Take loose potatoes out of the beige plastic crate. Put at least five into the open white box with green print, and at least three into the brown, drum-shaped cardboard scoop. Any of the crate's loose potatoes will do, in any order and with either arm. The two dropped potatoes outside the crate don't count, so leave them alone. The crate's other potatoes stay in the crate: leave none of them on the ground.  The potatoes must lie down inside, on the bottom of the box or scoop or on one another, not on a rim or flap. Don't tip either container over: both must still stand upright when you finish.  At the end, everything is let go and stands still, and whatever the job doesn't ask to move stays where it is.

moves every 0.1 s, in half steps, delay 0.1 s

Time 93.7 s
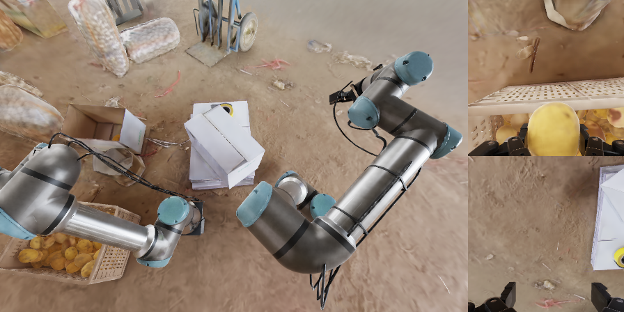C564 R612653382500588547400500501087 L269746314498600492599500484057

L487502761506444492490
L496502702504458494490
L508502706504456492490
L518504713502454490490
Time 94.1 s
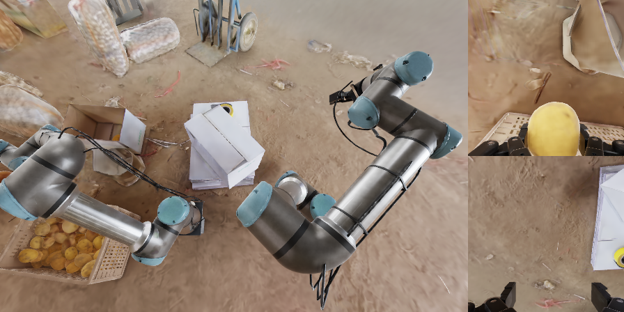C564 R612653382500588547400500501087 L266746343502600495600498506057

L531504735502450490490
L546504752499446488490
L542504696500458490490
L552504696498458490490
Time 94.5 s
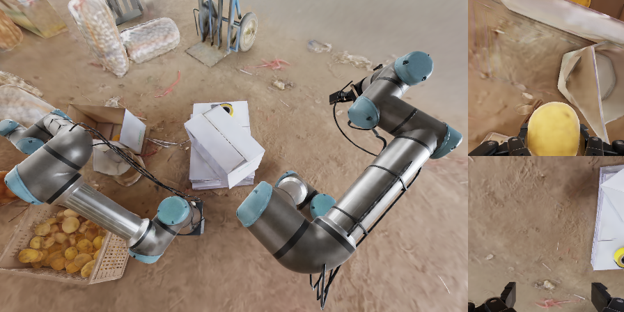C564 R612653382500588547400500501087 L269746370507600497596494526057

L561504695498456490490
L576506707496454490490
L588506712493452488490
L596506708493452488490
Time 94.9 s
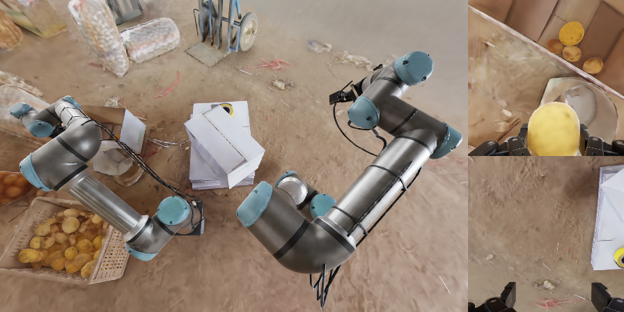C564 R612653382500588547400500501087 L276746394511599498590491543057

L600506695491454488490
L601506677492456490490
L598506657492460490490
L591506634492466492490
